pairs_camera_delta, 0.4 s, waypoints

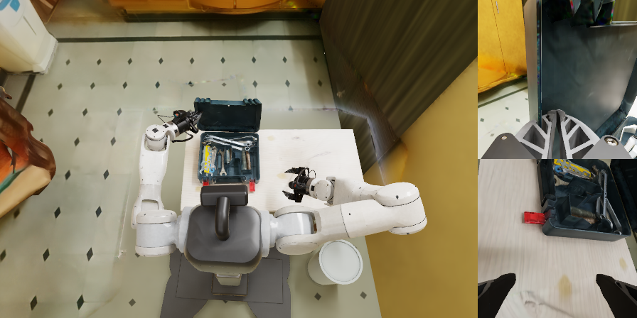R 209 104 1271, -54 -5 84, 11 -99 1, 81. L -177 -209 1335, 67 -50 55, 71 63 -31, 0. Camera 1311, 1 -45 -89

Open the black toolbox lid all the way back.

R: position x=+0 y=+0 z=+0 grip=+1 | L: position x=+8 y=-39 z=+91 rotation rx=-10.1 ry=-12.3 rz=-7.2
